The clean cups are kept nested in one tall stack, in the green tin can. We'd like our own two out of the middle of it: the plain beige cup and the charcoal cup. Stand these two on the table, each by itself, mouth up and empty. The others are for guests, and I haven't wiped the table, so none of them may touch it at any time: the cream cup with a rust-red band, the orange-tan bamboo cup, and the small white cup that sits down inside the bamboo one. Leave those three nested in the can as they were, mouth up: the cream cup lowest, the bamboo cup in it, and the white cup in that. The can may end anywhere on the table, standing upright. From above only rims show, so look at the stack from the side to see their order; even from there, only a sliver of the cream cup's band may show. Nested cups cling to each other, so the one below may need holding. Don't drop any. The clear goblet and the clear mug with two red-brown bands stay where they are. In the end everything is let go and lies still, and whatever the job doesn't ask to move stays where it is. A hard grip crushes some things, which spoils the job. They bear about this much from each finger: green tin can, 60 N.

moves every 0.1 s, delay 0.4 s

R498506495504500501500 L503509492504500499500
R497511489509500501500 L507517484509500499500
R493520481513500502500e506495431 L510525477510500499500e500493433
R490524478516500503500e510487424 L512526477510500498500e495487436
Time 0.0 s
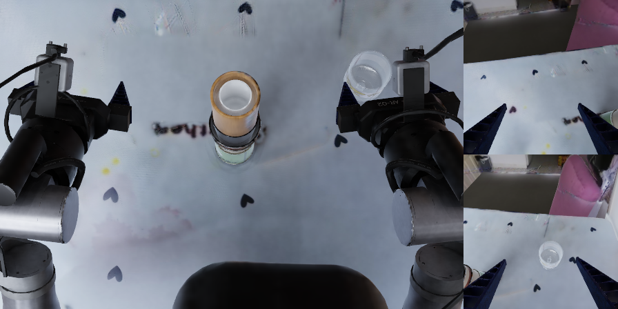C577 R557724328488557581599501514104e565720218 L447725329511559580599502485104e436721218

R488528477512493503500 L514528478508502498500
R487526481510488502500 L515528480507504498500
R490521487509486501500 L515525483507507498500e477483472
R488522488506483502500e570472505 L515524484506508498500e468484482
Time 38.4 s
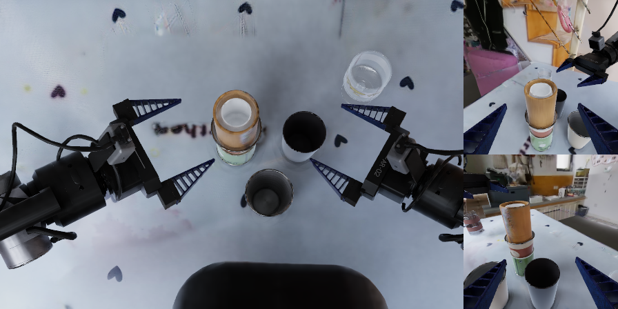C577 R538743312415512552552501585103e617680235 L489725308587514547548498412103e385678236

hold
hold
hold
hold
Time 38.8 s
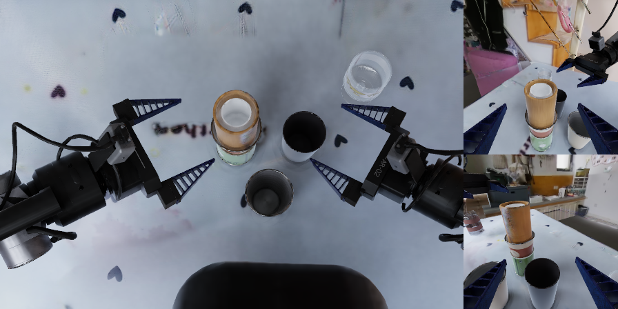C577 R538743312415512552552501585103e617680235 L489725308587514547548498412103e385678236

hold
hold
hold
hold
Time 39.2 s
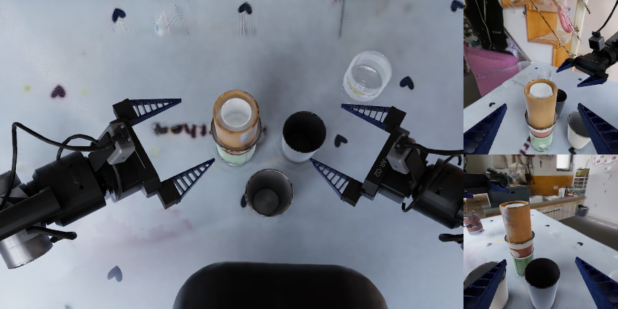C577 R538743312415512552552501585103e617680235 L489725308587514547548498412103e385678236

done
